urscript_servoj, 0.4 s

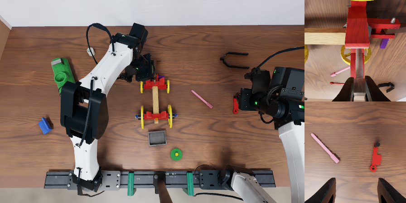R joints -11 67 58 -51 -5 -9, 284 -296 206, 51 -1 -86, -2 -100 0, 40. L joints -19 125 105 -61 27 -114, 405 24 126, 0 -46 -89, 100 3 -2, 11. Camera 56 27 794, 34 0 -94, 0 -100 0
servoj([-0.1904, 1.1685, 1.0135, -0.8941, -0.0890, -0.1642]) # right
rq_move(145) # right
servoj([-0.3277, 2.1795, 1.8378, -1.0625, 0.4691, -1.9972]) # left
rq_move(224) # left

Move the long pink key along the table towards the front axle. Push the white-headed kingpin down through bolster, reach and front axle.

rq_move(146) # right
servoj([-0.3277, 2.1785, 1.8081, -1.0378, 0.4683, -1.9990]) # left
rq_move(255) # left
